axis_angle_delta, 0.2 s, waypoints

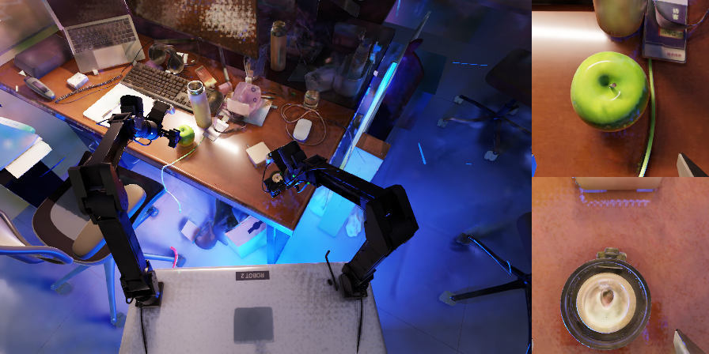R 334 -109 61, 42 24 -88, 51 -86 1, 86. L 511 283 114, 54 -30 -79, -48 -88 1, 87. Camera -177 -33 886, 54 -2 -84, -4 -100 0

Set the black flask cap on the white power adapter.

right position: 0.8 0.4 -1.0; rotation: 0.41 -0.69 -0.59 0.7; gripper: 8.6
left position: 0.0 0.0 0.0; rotation: 0.88 -0.16 0.46 0.1; gripper: 8.7
